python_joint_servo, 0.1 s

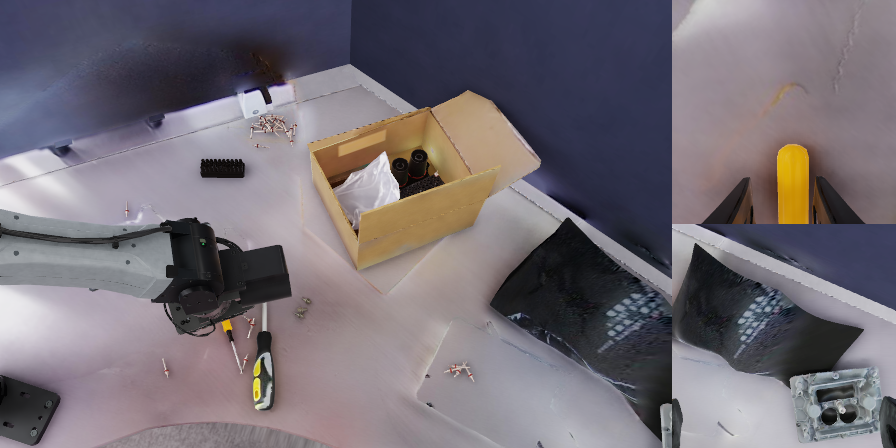R joints -13 77 98 -85 -5 -11, 270 -447 299, 45 -1 -89, -2 -100 1, 98. L joints -59 109 71 -54 -17 -98, 213 149 23, 24 20 -95, 63 -78 0, 30. Camera -24 -103 811, 46 14 -88, 29 -96 0
right.servo_j([-0.224, 1.338, 1.708, -1.476, -0.087, -0.184])
right.gripper.move(0.098)
left.servo_j([-1.024, 1.910, 1.237, -0.944, -0.305, -1.708])
left.gripper.move(0.030)

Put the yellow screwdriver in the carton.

left.servo_j([-1.019, 1.947, 1.237, -0.910, -0.308, -1.695])
left.gripper.move(0.022)
